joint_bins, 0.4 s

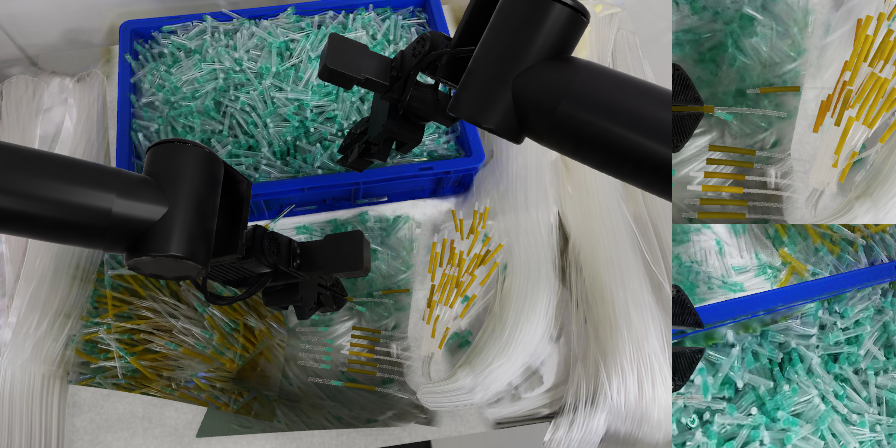R joints 80 -159 -77 -82 -59 42 42, 508 49 162, 0 44 -90, 100 0 0, 13. L joints 73 137 53 -128 83 36 4, 314 39 74, 6 -43 -90, -99 -15 1, 4. Camera 157 17 803, 35 5 -93, 14 -99 0

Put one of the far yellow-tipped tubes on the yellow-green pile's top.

127 136 126 106 121 136 117 31 120 110 122 116 118 131 120 0
